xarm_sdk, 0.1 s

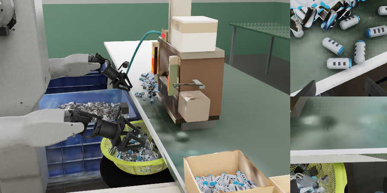R 445 -238 44, 92 2 -38, 2 -100 -1, 89. L 491 307 39, 73 -30 -62, -38 -92 0, 51. Camera 297 -1098 527, 18 92 -35, 98 -19 0
right.set_servo_cartesian([445.4, -237.6, 43.8, -177.8, -67.6, -1.0])
right.set_gripper_position(842)
left.set_servo_cartesian([491.5, 307.3, 38.6, -179.6, -52.0, -22.6])
left.set_gripper_position(482)

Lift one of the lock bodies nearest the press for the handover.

right.set_servo_cartesian([446.1, -238.7, 45.8, -177.8, -67.6, -1.0])
left.set_servo_cartesian([499.1, 307.6, 37.7, -180.0, -52.2, -22.6])
left.set_gripper_position(499)
